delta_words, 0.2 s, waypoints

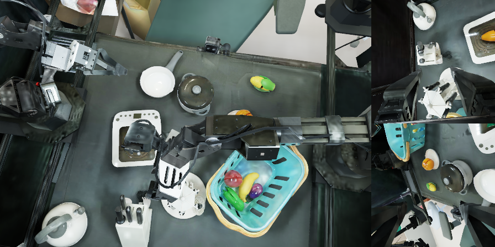R -162 518 254, 79 61 -11, -54 76 36, 63. L -79 570 2, -58 74 -35, 11 50 86, 52. Camera 787, -1 97 24, 100 1 0

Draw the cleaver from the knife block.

R right 2 down 4 tipnear 1 tipleft 1 open 1 L left 7 up 5 near 11 tipnear 3 ccw 3 tipright 2 close 1
